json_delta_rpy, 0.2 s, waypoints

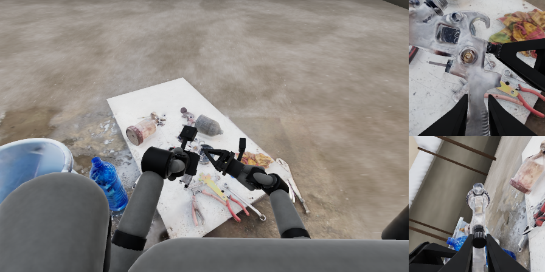R 530 44 216, 54 83 11, 35 -11 -93, 13. L 491 95 213, 58 -33 -75, -39 -92 10, 21. Base. Camera 64 58 767, 71 0 -71, 1 -100 1

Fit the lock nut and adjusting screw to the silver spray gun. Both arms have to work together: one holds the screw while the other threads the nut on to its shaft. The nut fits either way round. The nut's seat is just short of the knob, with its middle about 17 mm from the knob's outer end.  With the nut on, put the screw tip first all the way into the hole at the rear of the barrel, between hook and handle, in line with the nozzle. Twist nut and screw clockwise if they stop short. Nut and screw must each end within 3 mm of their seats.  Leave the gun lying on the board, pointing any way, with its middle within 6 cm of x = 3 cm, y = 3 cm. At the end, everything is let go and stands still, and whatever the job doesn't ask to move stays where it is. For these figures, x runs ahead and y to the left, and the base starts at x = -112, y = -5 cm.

{"right": {"position": {"x": 0.1, "y": 6.9, "z": 7.7}, "rotation": {"roll": 3.0, "pitch": 1.6, "yaw": 0.9}, "grip": 0.00}, "left": {"position": {"x": 2.1, "y": 2.7, "z": -0.2}, "rotation": {"roll": 0.1, "pitch": -0.3, "yaw": 0.3}, "grip": 0.00}}
